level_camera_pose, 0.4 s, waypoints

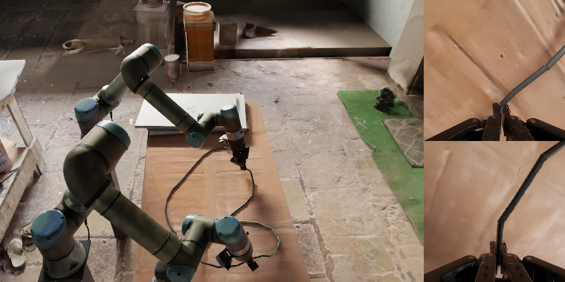R 135 1150 662, 27 94 21, -52 -3 85, 6. L 152 1175 1167, 26 95 -19, 59 0 80, 6. Camera 1212, 0 65 76, 100 0 0
R534787416527594521448497585006 L538794542526595481559500580006

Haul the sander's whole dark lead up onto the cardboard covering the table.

R531795411530593523440500580000 L538794542526595481559500580000
